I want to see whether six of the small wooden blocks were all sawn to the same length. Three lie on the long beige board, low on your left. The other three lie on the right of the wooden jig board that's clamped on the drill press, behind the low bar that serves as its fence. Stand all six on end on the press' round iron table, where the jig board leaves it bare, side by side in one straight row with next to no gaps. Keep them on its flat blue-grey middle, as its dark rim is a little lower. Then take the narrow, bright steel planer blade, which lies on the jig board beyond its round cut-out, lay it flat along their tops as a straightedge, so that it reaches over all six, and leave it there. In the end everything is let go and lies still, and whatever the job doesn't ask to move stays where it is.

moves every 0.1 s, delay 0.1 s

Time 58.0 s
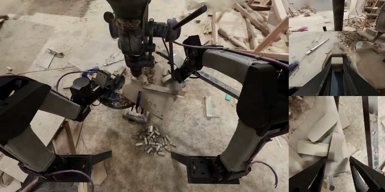C569 R547648339484597519574499567055 L463642333551539577584500445023

L502501505
L502501505
L502501505
L503502504
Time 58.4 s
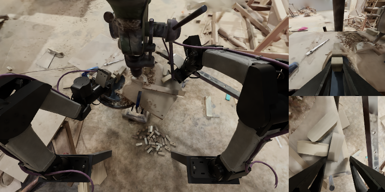C569 R547648339484597519574499567055 L464642334551539577584500445023

L503502504
L503502504
L502502504
L502502503
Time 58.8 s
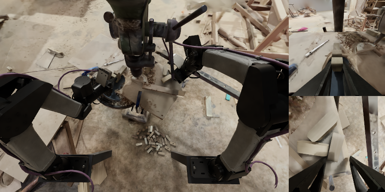C569 R547648339484597519574499567055 L464642335551538577584500445023

L501502503
L501502502
L501503502
L501503501
L501502501
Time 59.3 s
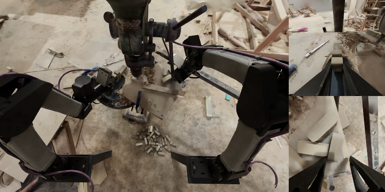C569 R547648339484597519574499567055 L465642336551538577583500445023

L500502501
L499502500
L499502500
L499502499
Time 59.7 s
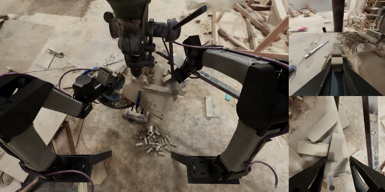C569 R547648339484597519574499567055 L465642336551538577583499445023

L499502499
L499502499
L499502499
L499502499
L499502499
L499502499
L499502499
L499502499
L499502499
L499502499
L499502499
L499502499
L500502499
L499502499
L499502499
L499502499499500501521
L499502499499500501521
L500500500500500500514
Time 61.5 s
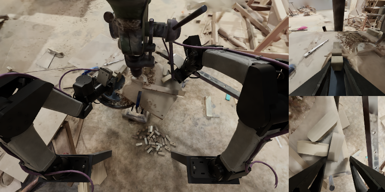C569 R547648339484597519574499567055 L465644335550541576584499446035

L502491503504501499500
L503487505506501498500
L503488505506501498500
L502488505506501498500
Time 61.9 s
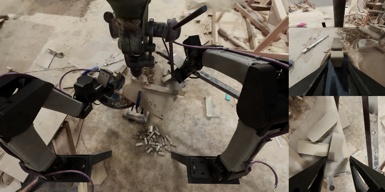C569 R547648339484597519574499567055 L464645335549544575584498446042

L502491504504501499500
L502489503504501499500
L503486503504501499500
L498473497506500498500
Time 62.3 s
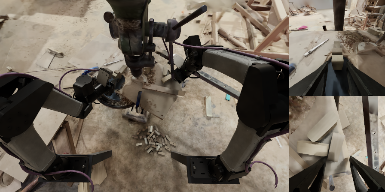C569 R547648339484597519574499567055 L465643336550540577584499446042

L495461492509500497500
L492454490508500497500
L492456493507500498500
L492472503499500500500
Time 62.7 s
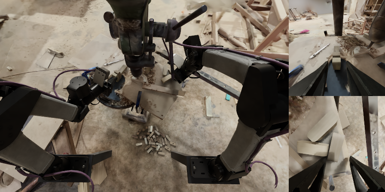C569 R547648339484597519574499567055 L464633333551533579584501446042

L492491509490501503500
L495506517482502505500
L497511520479503506500
L501513519476504507500
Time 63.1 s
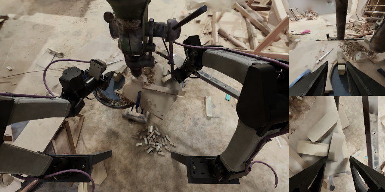C569 R547648339484597519574499567055 L462627338550537579584501446042

L502516515474504507500
L506519514473504508500
L507526512471504508500
L509531509468503508500
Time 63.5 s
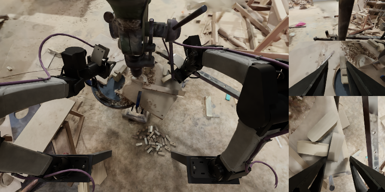C569 R547648339484597519574499567055 L464624349549551571583497445042

L512530507468504508500
L514526503468504508500
L516524500469504508500
L516526491468504509500
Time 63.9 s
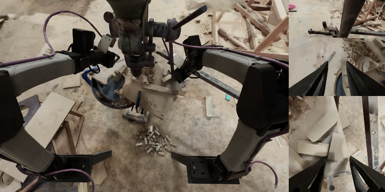C569 R547648339484597519574499567055 L468627358546569556583490445042

L514528485467504509500
L509530476467503509500
L505530470469503509500
L501526467474502508500
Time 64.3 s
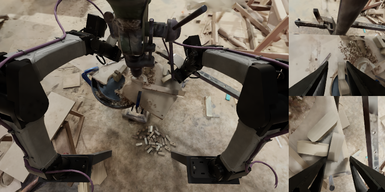C569 R547648339484597519574499567055 L474631361543582538582483445042

L500521470479501506500
L498514476485501504500
L498509483489500503500
L498506488492500502500
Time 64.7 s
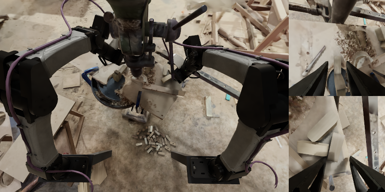C569 R547648339484597519574499567055 L474636356539589524582479446042

L499506490493500502500
L499506491494500501500
L499506492494500501500
L500506492495500501500
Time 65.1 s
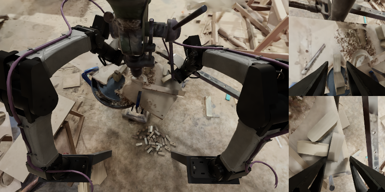C569 R547648339484597519574499567055 L474636355538590522582478447042

L500503495497500501500
L501501496
hold
hold
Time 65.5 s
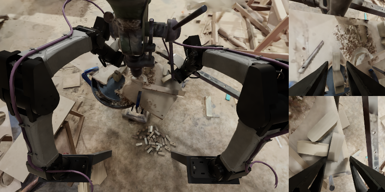C569 R547648339484597519574499567055 L474638353537591519582477447042

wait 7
L501503503499500499500
L502508504
L503514505498500500500
L503518503497500500500
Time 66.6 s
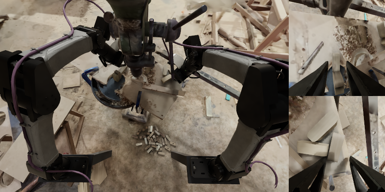C569 R547648339484597519574499567055 L474638354537591519582477447042

L503516502497501500500
L503513501
L504510502498501500500
L504509502
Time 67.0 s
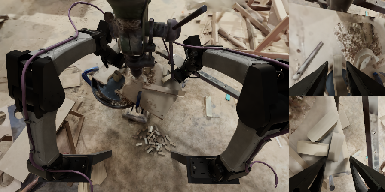C569 R547648339484597519574499567055 L475643354536592516582477448042

L504510501
L503512499497501500500
L503513500
L503511500
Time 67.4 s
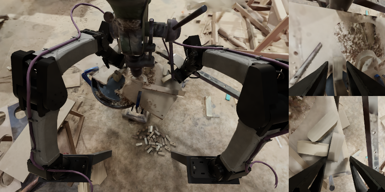C569 R547648339484597519574499567055 L475645355536592516582477448042

L502507498
L502503499
L502502499
L502502499
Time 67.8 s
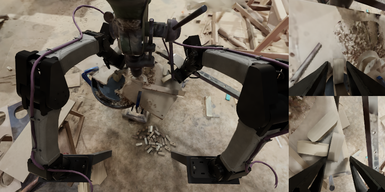C569 R547648339484597519574499567055 L476647355536592515582476448042

L502502499
L502502499
L502502499
L501502499
L500501498
hold
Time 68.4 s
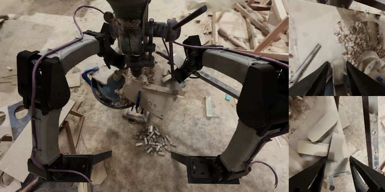C569 R547648339484597519574499567055 L476647355536592514582476448042

hold
hold
L499500499500500500471
L499500499500500500471
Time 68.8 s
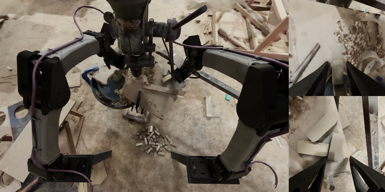C569 R547648339484597519574499567055 L476647355537592514582475448035

L500500500500500500485
L499500499500500500490
L499500500500500500490
L499500500500500500490
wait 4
L500495502
L499490504502500499490
L498474512506499498490
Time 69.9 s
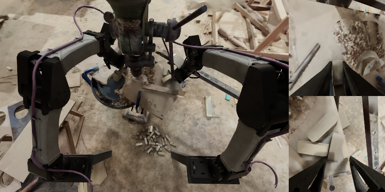C569 R547648339484597519574499567055 L476647355537592514582475448025

L497459519510498497490
L483450526512495497490
L469442531514492496490
L456437534515489497490
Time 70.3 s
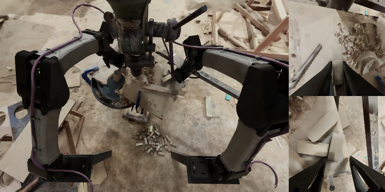C569 R547648339484597519574499567055 L475645356537591516582476449025

L450439533515488497490
L448445528513489498490
L448452523512490498490
L441463506510492500490
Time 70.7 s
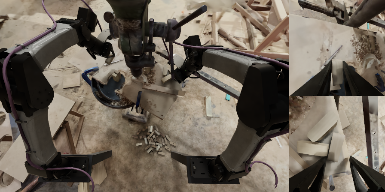C569 R547648339484597519574499567055 L459633365536589529588478457025

L435471491508495500490
L431480475506498501490
L431484472507500502490
L432489468507502503490
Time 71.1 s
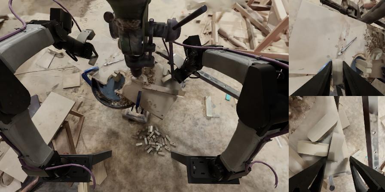C569 R547648339484597519574499567055 L440630360534589531591478465025

L434491467507503503490
L434493468506504503490
L433494467506504503490
L434496466506505504490
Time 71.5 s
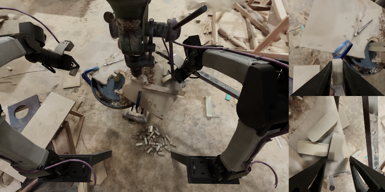C569 R547648339484597519574499567055 L414634345532590530592478468025

L435498462504505504490
L438502462504506504490
L441506462503506504490
L446514462503506504490
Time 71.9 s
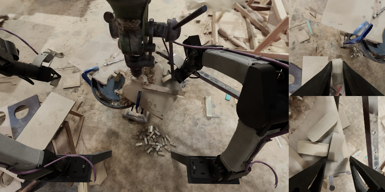C569 R547648339484597519574499567055 L391638333529591531593480470024

L449521464502506504490
L454532466501506503490
L457541468500505503490
L462550469499505502490
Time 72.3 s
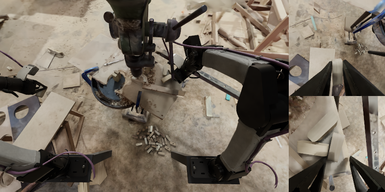C569 R547648339484597519574499567055 L373645320527591531594483469024

L464551471499505503490
L465553474500504504490
L466554475500504505490
L466556474499503505490
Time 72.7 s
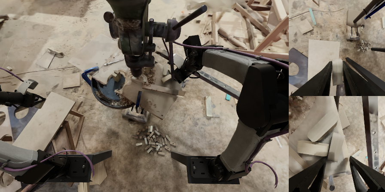C569 R547648339484597519574499567055 L363662310527592529593482468024

L465556474499503506490
L464556474499502506490
L460554476499502507490
L460549479500502507490
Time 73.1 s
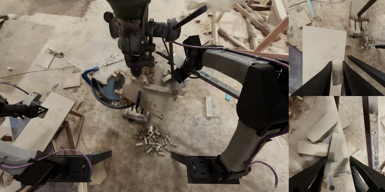C569 R547648339484597519574499567055 L355681301527593527593482469024

L464545480499503507490
L472537484499503505490
L479532487499503504490
L486525492499502503490
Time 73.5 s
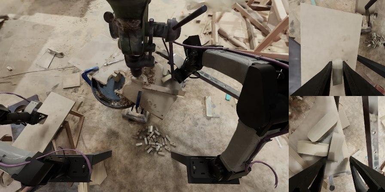C569 R547648339484597519574499567055 L346695295523594527594485469024

L492521494499502502490
L494516496
L495514497
L495510497
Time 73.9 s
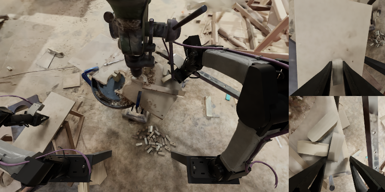C569 R547648339484597519574499567055 L344701294522594527594487468024

L496507496
L497504496
L497503496
L497503496498500501526
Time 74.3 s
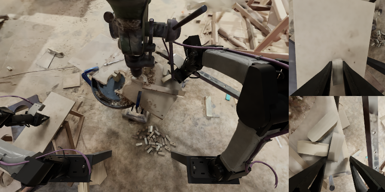C569 R547648339484597519574499567055 L344703295522594527594487467024

L497504496498500501526
L498503496498500500517
L499503496
L500502497
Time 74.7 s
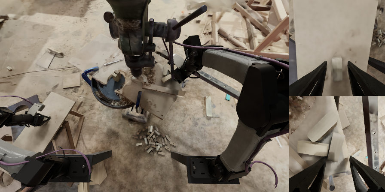C569 R547648339484597519574499567055 L343703294521594526594488467049

L502501497
L503500498
L502500499
L502494500
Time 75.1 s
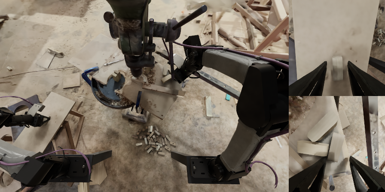C569 R547648339484597519574499567055 L343704294521594525594488468049

L501489500
L500485500494500503500
L499481500489501507500
L496481500480501513500
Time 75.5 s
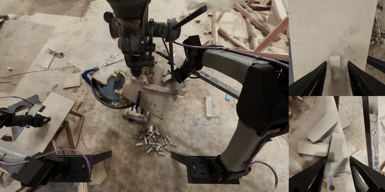C569 R547648339484597519574499567055 L344704292522595522594486468049

L492479504474502518500
L490482505470501521500
L488485501469499522500
L486487498472498521500
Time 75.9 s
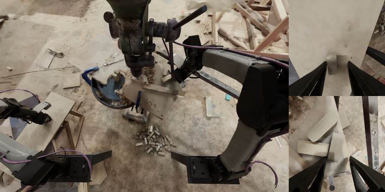C569 R547648339484597519574499567055 L346702292510599496593489465049

L487491494475497519500
L493499490479496514500
L499506487482496510500
L502510488488497506500
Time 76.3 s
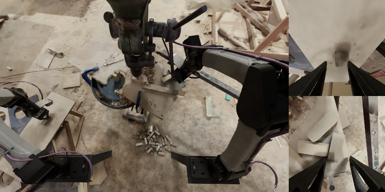C569 R547648339484597519574499567055 L342701294493597475594498465049

L501510493493497505500
L499509498496498504500
L498508501498498503500
L498504503499499503500
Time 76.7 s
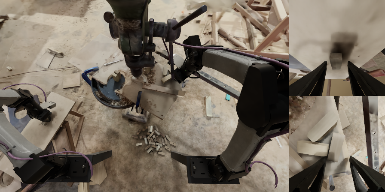C569 R547648339484597519574499567055 L342705291491594468594498467049

L500501503499499503500
L500499503499499503500
L500499503
L500499503
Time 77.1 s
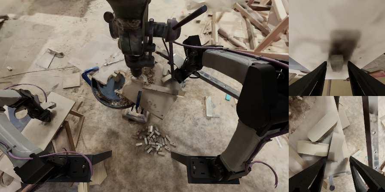C569 R547648339484597519574499567055 L342706291491594467594498467049

L500499503
L500499503
hold
hold
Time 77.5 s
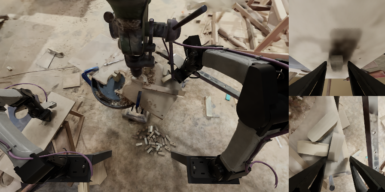C569 R547648339484597519574499567055 L343706291489594466594499467049

hold
hold
hold
L499500500501500500465
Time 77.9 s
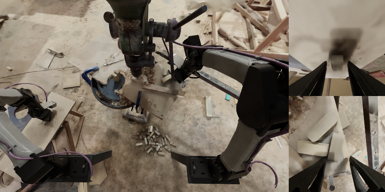C569 R547648339484597519574499567055 L342706291489593466595500468049

L500500500501500500465
L500500500501500500481
L500501500500500499492
L500501499500500499492
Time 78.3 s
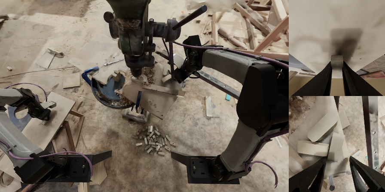C569 R547648339484597519574499567055 L342706292488593466595500468022

L501501500500500499492
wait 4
L498496503501500500490
L495491506502500502490
L492477511504501504490
L488463516506501506490
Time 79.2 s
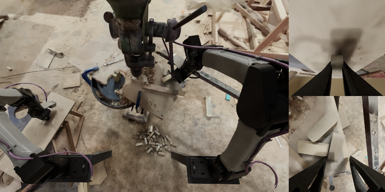C569 R547648339484597519574499567055 L342706292489593466595500468022

L490446518508502507490
L490432524510502508490
L507425530515503504490
L524425533519504499490
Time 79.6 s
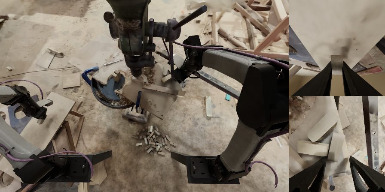C569 R547648339484597519574499567055 L342694293485594470594504467022

L543427532522504494490
L551428533525504491490
L554429534526503490490
L556429534527502489490
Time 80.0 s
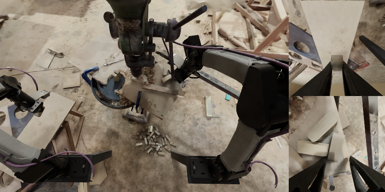C569 R547648339484597519574499567055 L355673301490599489593505463022

L559431533527502488490
L563432530527502486490
L568436526527502485490
L572439524527502485490
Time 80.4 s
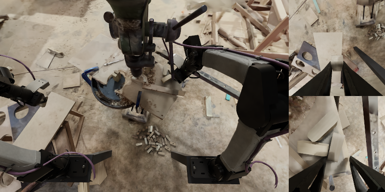C569 R547648339484597519574499567055 L372653309501599514592505460022

L577444520527502484490
L579447520527502484490
L581452517528502484490
L582455517529502485490
